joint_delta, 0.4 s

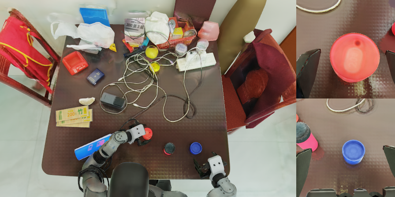R joints 10 -38 -68 -48 15 74 84, 173 -278 162, 74 33 -59, 38 -92 -4, 82. L joints -42 30 -26 -23 -20 62 -35, 282 -24 65, 30 -76 -57, -93 -37 0, 73. Camera 76 -40 1108, 35 2 -94, 6 -100 0

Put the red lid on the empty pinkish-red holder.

L498493494510504495503491
